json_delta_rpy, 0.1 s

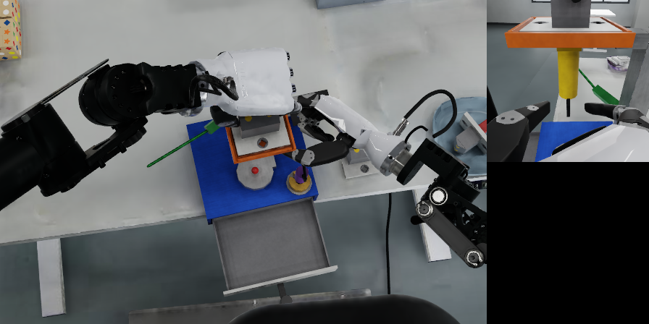R 419 -35 211, -16 98 -15, 99 16 1, 34, tips -15 117 192, -16 177 201, -26 128 150, -48 134 144, -69 139 137. L 417 0 306, -20 -6 -98, 19 -98 2, 51, tips 57 120 194, 59 193 202, 60 136 146, 80 139 136, 101 145 128. Camera 95 35 1181, 29 -1 -96, -5 -100 0

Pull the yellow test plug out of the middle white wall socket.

{"right": {"position": {"x": 1.1, "y": 1.1, "z": 0.6}, "grip": 0.41}, "left": {"grip": 0.35}}
